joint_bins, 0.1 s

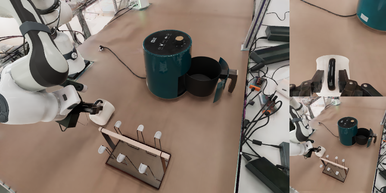R joints -47 25 -1 -111 26 105 -151, 401 -278 110, 0 62 -78, 100 0 0, 27. Camera 831 -556 646, -34 56 -75, 91 39 -12

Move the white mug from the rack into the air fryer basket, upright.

134 117 128 115 123 143 135 108
